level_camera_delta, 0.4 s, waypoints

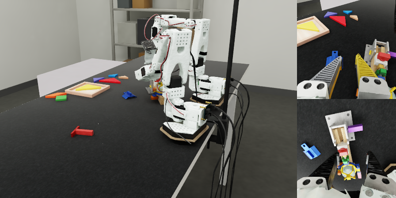R 50 229 992, -3 100 2, 100 3 1, 36. L -12 254 904, -35 40 84, 91 -4 40, 17. Camera 340, 0 35 94, 100 0 0

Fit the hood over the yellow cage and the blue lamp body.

R503502500499501499499 L471543502511492509499
